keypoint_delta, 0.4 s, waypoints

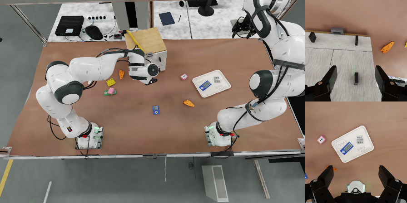R 564 708 780, 0 100 -3, 100 0 -9, 88. L -82 963 698, -21 81 55, -93 1 -38, 70. Camera 1192, -2 91 41, 100 2 0

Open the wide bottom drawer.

R500500500 L493581491503482530498483516
